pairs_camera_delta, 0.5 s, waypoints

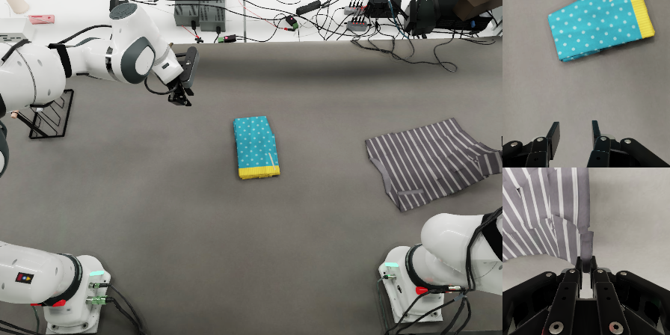R 856 -37 1001, -3 67 74, 100 3 1, 11. L -210 -232 1009, 24 38 89, -14 92 -35, 40. Camera 1043, 1 -39 -92

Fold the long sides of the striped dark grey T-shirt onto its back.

R: position x=+51 y=+26 z=+59 rotation rx=+0.0 ry=-0.4 rz=-2.7 grip=-11 | L: position x=+0 y=+0 z=+0 grip=-1
